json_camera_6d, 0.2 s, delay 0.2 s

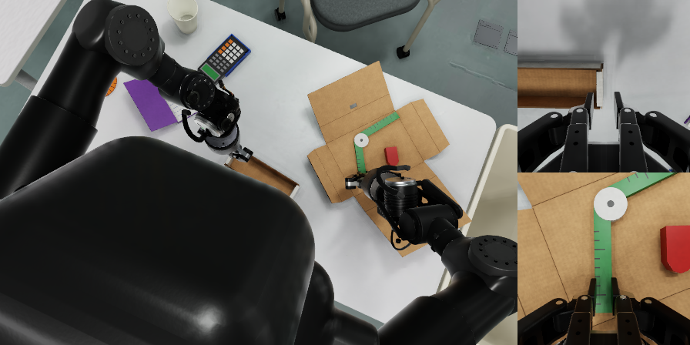R 266 9 1042, -3 -15 99, 100 -8 2, 18. L -74 -52 998, 2 18 98, -85 -51 11, 25. Camera 1047, 0 -16 -99
{"right": {"position": [0.266, 0.009, 1.042], "rotation": [-0.078, -0.986, -0.148, 0.997, -0.081, 0.017], "gripper": 0.018}, "left": {"position": [-0.074, -0.052, 0.998], "rotation": [-0.527, 0.837, -0.145, -0.850, -0.515, 0.115], "gripper": 0.025}}

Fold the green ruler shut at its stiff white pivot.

{"right": {"position": [0.222, -0.005, 0.989], "rotation": [-0.325, -0.937, -0.125, 0.941, -0.334, 0.055], "gripper": 0.004}, "left": {"position": [-0.076, -0.075, 0.998], "rotation": [0.017, 0.970, -0.244, -0.989, 0.052, 0.138], "gripper": 0.047}}
